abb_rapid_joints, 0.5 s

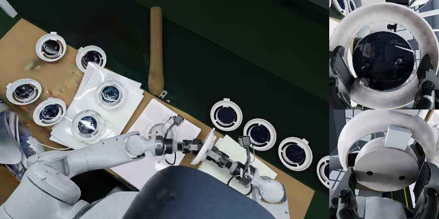R joints -67 -58 53 -79 27 -27 62, 347 -18 194, 2 100 0, 26 -1 -97, 89. L joints 83 -60 -48 -91 -15 -30 -18, 350 0 196, 50 -86 9, -17 0 98, 96. Camera 163 51 1064, 26 16 -95, 53 -85 0
T_ROB_R: MoveAbsJ [-67.5,-57.5,53.4,-79.5,26.7,-27.4,62.1], vmax, fine, tool0;
T_ROB_R: g_MoveTo 89.1;
T_ROB_L: MoveAbsJ [83.1,-60.2,-47.8,-90.9,-14.9,-30.3,-18.1], vmax, fine, tool0;
T_ROB_L: g_MoveTo 96.0;

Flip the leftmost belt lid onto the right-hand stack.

T_ROB_R: MoveAbsJ [-66.9,-54.8,53.6,-82.6,24.9,-24.2,62.1], vmax, fine, tool0;
T_ROB_R: g_MoveTo 49.9;
T_ROB_L: MoveAbsJ [83.8,-57.7,-48.7,-91.2,-17.0,-31.6,-19.2], vmax, fine, tool0;
T_ROB_L: g_MoveTo 97.1;
